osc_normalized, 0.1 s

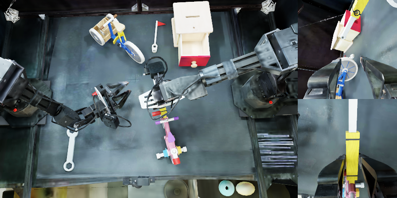R -47 -72 113, 19 4 -98, 22 -97 1, 21. L 15 51 104, 53 -84 -11, -39 -12 -91, 35. Camera -290 -27 914, 30 0 -95, -3 -100 -1

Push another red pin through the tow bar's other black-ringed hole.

[0.000, 0.000, 0.000, 0.000, 0.000, 0.000, 1.00, -0.051, 0.071, -0.010, -0.024, 0.110, 0.031, -0.23]
